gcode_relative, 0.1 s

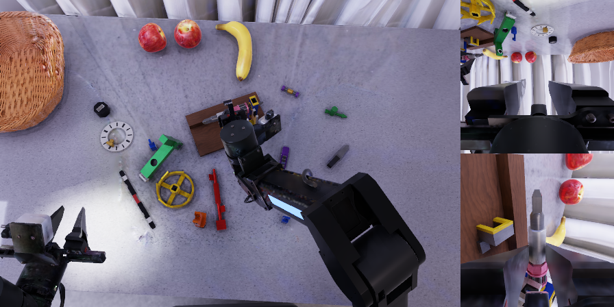R 496 -11 86, 85 17 -49, 47 16 87, 18. L 255 279 191, 91 -7 -40, 9 100 2, 35. Camera 156 -5 766, 34 -1 -94, -3 -100 0

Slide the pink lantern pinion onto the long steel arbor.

T1 G91 G1 X0.8 Y-2.0 Z-0.1 A0.0 B0.0 C0.0 S2.8
T2 G91 G1 X0.0 Y0.0 Z0.0 A0.0 B0.0 C0.0 S34.6
